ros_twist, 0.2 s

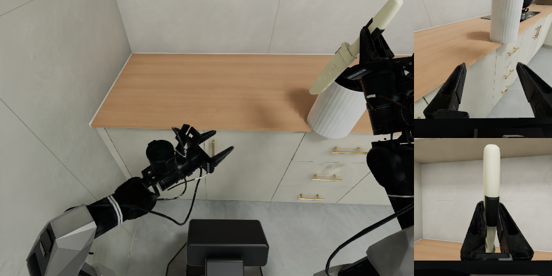R 349 -294 591, 80 14 59, 17 -99 1, 16. L 299 -12 332, 61 -79 0, -79 -61 0, 69. Camera -64 20 753, 66 1 -75, 0 -100 -1

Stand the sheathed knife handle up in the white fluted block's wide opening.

right_twist: {linear: {x: 0.017, y: -0.094, z: 0.039}, angular: {x: 0.04, y: -0.10, z: -0.25}}
right_gripper: {position: 0.000}
left_twist: {linear: {x: 0.000, y: 0.000, z: 0.000}, angular: {x: 0.00, y: 0.00, z: 0.00}}
left_gripper: {position: 0.070}
